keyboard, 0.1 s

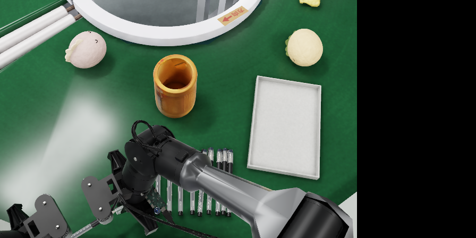R -89 779 210, -27 95 -15, 48 0 -88, 12. L -209 778 137, 32 92 22, -57 0 82, 5. Camera 850, 2 89 45, 100 -2 0

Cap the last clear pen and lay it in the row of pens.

R> x12 L> d1 w1 x5
